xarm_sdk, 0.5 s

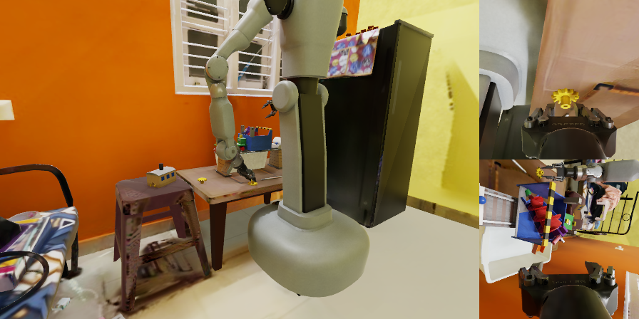R 473 -151 379, 4 85 -52, -13 52 84, 79. L 149 175 25, 18 -68 -71, 97 26 0, 35. Camera -814 885 450, 81 -53 -25, -54 -84 1
right.set_servo_cartesian([473.1, -150.6, 379.4, 121.6, 7.7, -178.2])
right.set_gripper_position(656)
left.set_servo_cartesian([148.9, 175.3, 25.0, 179.7, 44.7, 104.8])
left.set_gripper_position(294)

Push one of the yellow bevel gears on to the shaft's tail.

right.set_servo_cartesian([473.2, -150.5, 379.4, 121.6, 7.7, -178.2])
right.set_gripper_position(665)
left.set_servo_cartesian([149.5, 173.7, 22.3, 179.7, 44.6, 104.6])
left.set_gripper_position(259)
